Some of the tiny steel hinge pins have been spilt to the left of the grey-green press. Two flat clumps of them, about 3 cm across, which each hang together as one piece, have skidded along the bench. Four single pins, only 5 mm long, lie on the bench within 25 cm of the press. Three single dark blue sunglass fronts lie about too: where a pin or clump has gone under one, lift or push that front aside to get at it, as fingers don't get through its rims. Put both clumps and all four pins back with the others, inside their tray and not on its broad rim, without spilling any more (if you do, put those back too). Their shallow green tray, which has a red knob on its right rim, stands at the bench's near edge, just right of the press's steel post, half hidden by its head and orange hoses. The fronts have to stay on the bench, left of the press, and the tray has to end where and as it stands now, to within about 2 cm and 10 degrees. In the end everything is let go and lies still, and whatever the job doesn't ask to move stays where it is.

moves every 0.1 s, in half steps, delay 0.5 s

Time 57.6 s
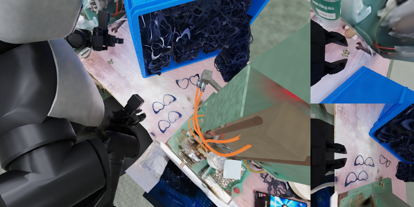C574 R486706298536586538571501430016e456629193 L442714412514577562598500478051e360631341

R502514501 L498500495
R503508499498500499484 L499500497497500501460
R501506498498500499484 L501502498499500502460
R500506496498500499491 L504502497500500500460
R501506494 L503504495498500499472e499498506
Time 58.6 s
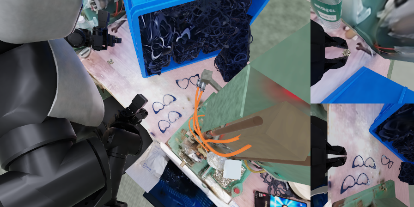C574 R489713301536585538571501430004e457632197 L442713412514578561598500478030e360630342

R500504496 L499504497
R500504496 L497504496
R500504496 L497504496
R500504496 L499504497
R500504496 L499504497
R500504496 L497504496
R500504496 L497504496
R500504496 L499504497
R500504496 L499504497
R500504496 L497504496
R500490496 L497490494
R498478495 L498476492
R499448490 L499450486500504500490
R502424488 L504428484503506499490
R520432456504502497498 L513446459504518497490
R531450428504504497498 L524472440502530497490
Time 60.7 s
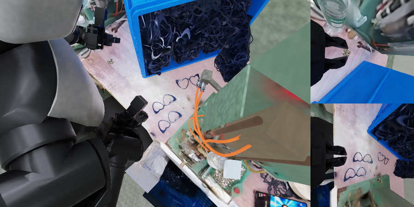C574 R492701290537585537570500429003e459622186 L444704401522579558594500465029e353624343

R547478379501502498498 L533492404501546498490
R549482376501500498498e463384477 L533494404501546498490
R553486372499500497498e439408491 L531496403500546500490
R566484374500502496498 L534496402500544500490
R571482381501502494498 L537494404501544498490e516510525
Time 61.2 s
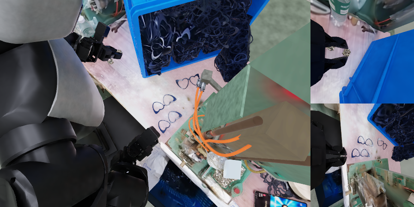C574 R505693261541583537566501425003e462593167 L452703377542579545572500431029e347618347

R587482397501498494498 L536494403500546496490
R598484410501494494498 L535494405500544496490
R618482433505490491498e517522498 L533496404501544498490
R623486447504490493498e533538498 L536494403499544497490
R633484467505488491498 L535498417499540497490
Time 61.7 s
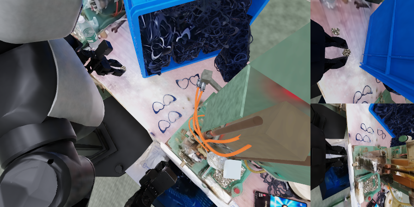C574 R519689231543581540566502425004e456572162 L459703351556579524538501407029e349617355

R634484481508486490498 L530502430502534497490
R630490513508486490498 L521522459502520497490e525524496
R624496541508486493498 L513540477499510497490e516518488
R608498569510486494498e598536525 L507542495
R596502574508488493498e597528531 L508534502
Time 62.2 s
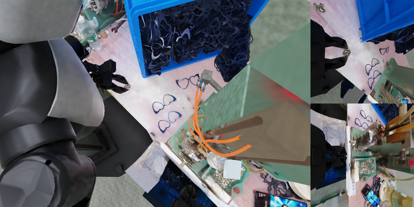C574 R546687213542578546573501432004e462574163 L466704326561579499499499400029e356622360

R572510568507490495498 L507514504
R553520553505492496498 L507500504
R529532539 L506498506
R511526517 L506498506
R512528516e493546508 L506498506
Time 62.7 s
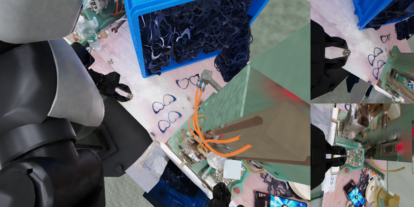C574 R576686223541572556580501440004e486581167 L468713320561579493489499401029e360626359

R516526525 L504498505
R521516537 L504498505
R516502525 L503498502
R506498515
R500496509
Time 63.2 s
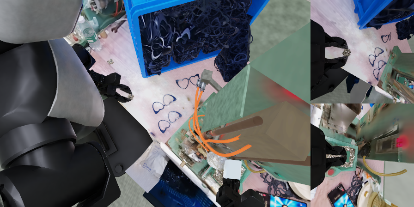C574 R584694229540572557582499443002e501583174 L469714320561579493489499401029e361627359

R496500507
R496500507
R495500509
R496498507
R497498505
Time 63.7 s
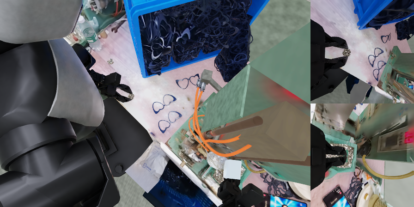C574 R587696233541571558582500443002e499592175 L469714320562578493489500401029e361627359

hold
hold
hold
R502498501500500500515 L500498500500500500516
R502498501500500500516 L500500500500500500516
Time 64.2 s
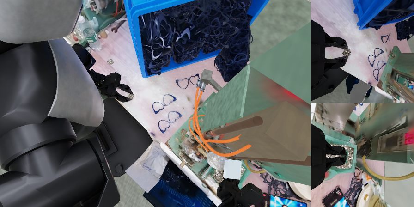C574 R586696233540571558582500443002e499592175 L469713320562578493489500401029e361627359

R500500500500500500512 L500500500500500500513
R501500498500500500505 L500500500500500500505
hold
L499502502
L499502502
L498500499
R495488493 L496486500
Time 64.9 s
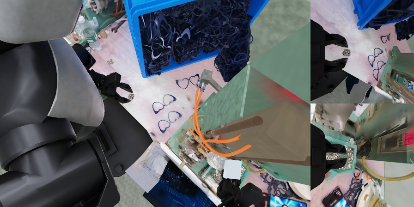C574 R586696234540570559582500443015e499590175 L469713320562578493489500401043e361626359

R489478487 L493474501
R482474467497502501500 L484454507499498502500
R467478473 L487468507
R447478468494498506500e427494462 L487460511
R445496458491496509500e375550437 L486474508
R431484443494506506500e298584406 L474490534502492501500
R408472431495510504500e255588398 L454504559503486504500
R368482413493518508500e211590394 L433516587502482505505
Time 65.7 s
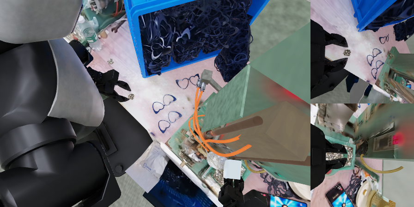C574 R586687232544567560581500441016e503579175 L468706321562578493490499401043e358624361

R339490406492524510500e172596398 L427522602501480507505
R312498439494528510500e147606406 L419520608501480510505e454424518
R292506478497530510500e133616424 L417510607501478507500e455420511
R281516536504532509500e139626445 L415500608501478507500
R274528594510532508500e162634474 L413492607502480508500
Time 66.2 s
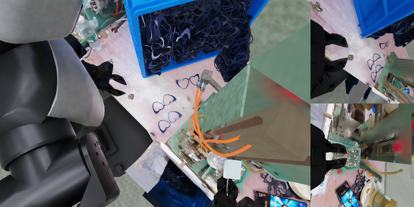C574 R574686221540574554581499442016e501566174 L460704331561579499499499400044e352614365

R283536663518522505506e228632500 L424486595502482508500
R318528708521506503506e320604519 L429488582501484507500
R403498682517484498513 L452490558501490503500e477456483
R438506607500472500510 L467496539501494503500e482476479
R436512606501464503517 L483498518
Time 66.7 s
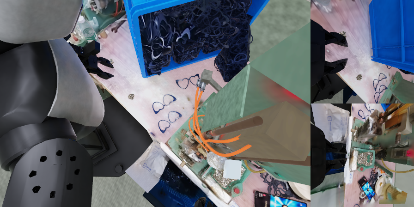C574 R543684202541584536573493432016e473561164 L440705358556582510519499402049e343596370

R442508608502462501512 L493500508
R441510607500464500515e556542499
R441510609502464501510e560554504
R442512612504466500510
R443514610505468498506
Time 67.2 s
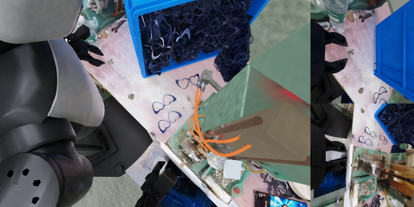C574 R512690241534581548581500442032e450577164 L430702371553584515527500404049e339584370

R435516608506468501500
R436516611507468499500
R434520623506474501500e591590546
R411540631498468503500e692584541
R378558645488460509500e793582517
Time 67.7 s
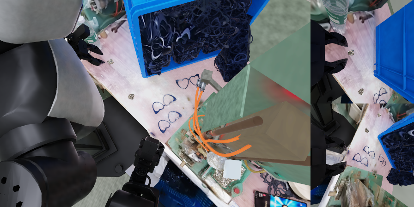C574 R497694267518581556595500469049e456590168 L430702371553584515527500404049e338584370

R370558659486460508500e881576470
R406540644481476501500e941558402
R404534648480470496500e961564388
R403534645475474495500e958564389
R400530650473472494500e958566393
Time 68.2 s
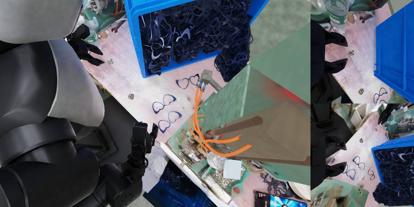C574 R486697288501571570600499499050e424612190 L430703371552584515527500404049e338584370

R398530649473472494500e958566393
R413526632469482494500e953556386
R416518627467486493500e947548380
R416518627467486493500e947548380
R416518627467486493500e947548380
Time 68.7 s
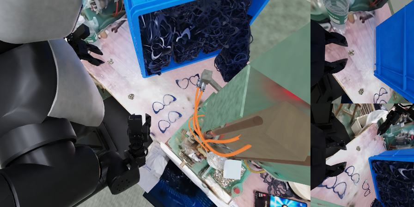C574 R481700296493566575600501509050e418620205 L430703371552584515527500404049e338584370

R417520625467486493500e947548380
R417520625467486493500e947548380
R417520625466486495500e947548380
R417520625466486495500e947548380
R417520625466486495500e947548380
R417520625466486495500e947548380
R417520625466486495500e947548380
R417520625466486495500e947548380
R500500500500500500500
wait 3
L506508501500504496500
L512514502502508492500
L518524505504510489500
L523528504503514486500
L523532504503514486500
L525532505503514486500
L520528504502510488500
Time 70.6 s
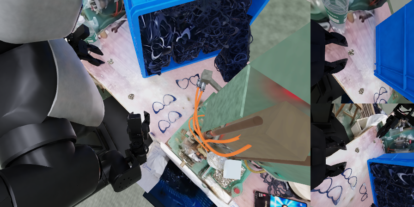C574 R480701297492566575599501510050e419622207 L430704372555582514525500403049e339585370

L513524505502506492500
L508518502
L505514503
L504510500
L503508499
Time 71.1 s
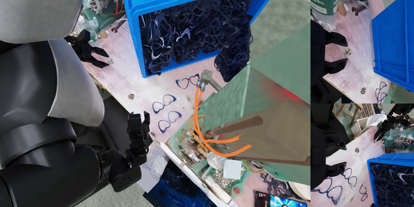C574 R480701297492566575599501510050e419622207 L436711373566575508513500401049e341593369

L498508499
L494508499
L494508499
L494508499
L492508498
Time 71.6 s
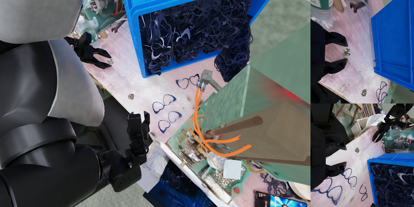C574 R480701297492566575599501510050e419622207 L438714373568573508512500401050e342597368

L492508498
L492508498
L492508498
L492508498
L492508498
L492508498
L492508498
L492508498
L492504498
L492500498
L492500498499502502460
L496500500499502502460
L497502498499500502460
L495504497501500503471
L495504497501500503471
L495504497499500502471
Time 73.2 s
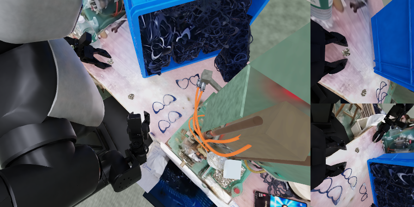C574 R480701297492566575599501510050e419622207 L437714373568573508512500401041e342597368

L497504498
L497504498
L497504498
L497504498
L497504498
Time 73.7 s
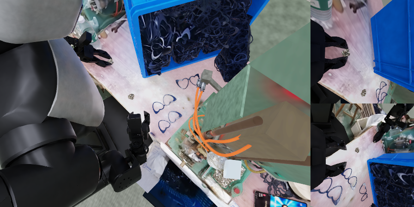C574 R480701297492566575599501510050e420622205 L438713373568573508512500401030e341595369

L497504498
L497504498
L497504498
L497504498
L497504498
L497504498
L497504498
L497504498
R506498490498498499500 L495492497
R513498477498494499500 L490480497
R526496453495490497500e548500442 L494454494501502498490
R536496435492486498500e562496429 L501432494502504497490
R540494428491482495500 L520446472501512498490
R543494430491482495500 L537466454501518498490
R543496428491484495500 L558478434500524496490e513518514
R543496428493486496500 L569486417500528496490e519538511
R531498444494490499500 L579486411500528496490
R526498462494492499500 L581486408498530495490
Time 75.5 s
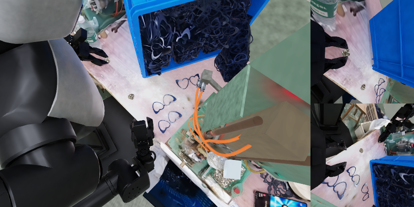C574 R485699286485568571598501520050e428621196 L435705369567574505508500400030e341589372

R512498482 L581484408498532495490
R507500492 L580486410498532495490
L581484408499530493490
L579486407499530493490e541582475
L579486404498530495490
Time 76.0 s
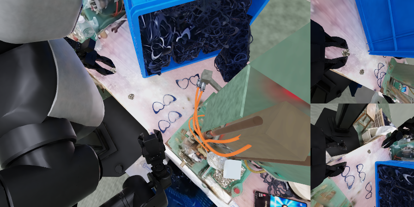C574 R493698271477573565595501532050e437620189 L449703349566575489483500401030e346596375

Re493504508 L579486407498530495490
Re491504509 L579486404497532494490
L576490405498532495490
L573494406498530495490
L573492406498530495490
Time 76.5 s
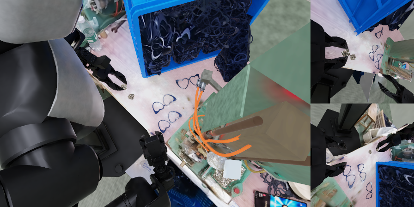C574 R494698270477573565595501532050e439620188 L464704325560575470456500410030e357614373

L559500423500526496490
L551504437498522495490
L532526463499514497490
L523538483499506497490e522514480
L512538495e507510483
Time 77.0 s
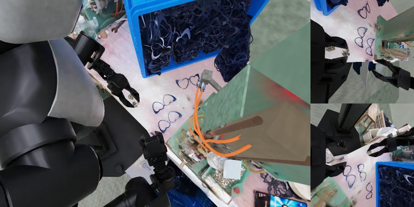C574 R494698270477573565595501532050e438621189 L480704301549573453432499427030e375631368

L508528498
L508512502
L506500501
L507496499
L506496501
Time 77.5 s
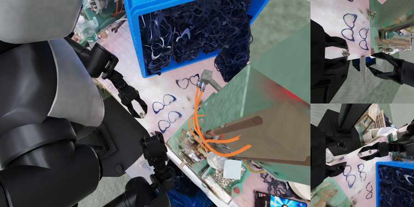C574 R494698270477573565595501532050e438621189 L486711292545572447424499435030e387637364

L506496501
L506496501
L506496501
L504496500
L504498500
L504498500
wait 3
L502500501501500498515
L500500500501500498515
L498500499500500500513
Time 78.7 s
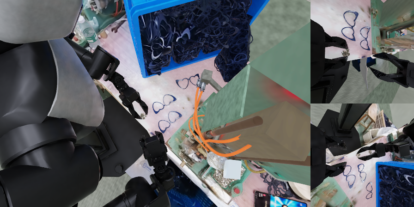C574 R494698270477573565595501532050e438621189 L487713292545572447424499434030e387638363

L498502499499500502505
L498502499
L498500499
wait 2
L495490504
L490482510
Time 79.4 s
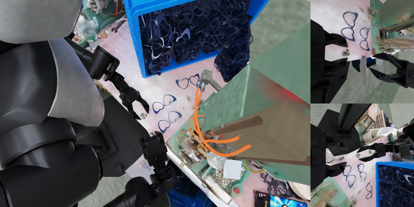C574 R494698270477573565595501532050e438621189 L487713292545572447425500434044e387637364

L476464526
L467450539
R498502508 L455458564503504499500
R496506516 L444474581503506499500
R488510539 L436494599503506502505
R481514554 L433504604503506502505
R479514562 L442510596503506502505
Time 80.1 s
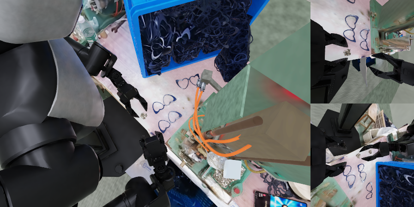C574 R494698270477573565595501532050e438621190 L483706297545572447425499434044e382633369

R481514563 L447512583504504505500e466440536
R485510547 L463508557e478460520
R488506530 L475504536502502501500
R495504513e489506515 L487502516
R499500506e490504510 L493504508
